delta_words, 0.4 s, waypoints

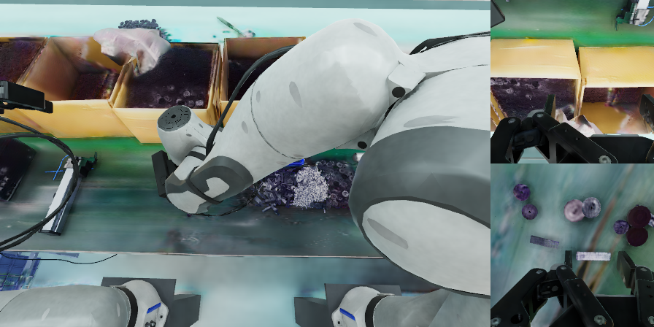R -137 695 286, 0 100 0, -33 0 94, 51. L -406 333 291, 1 89 46, -100 1 0, 88. Camera 713, 0 89 47, 100 0 0

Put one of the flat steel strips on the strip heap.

R left 1 down 6 tipaway 0 close 1 L right 0
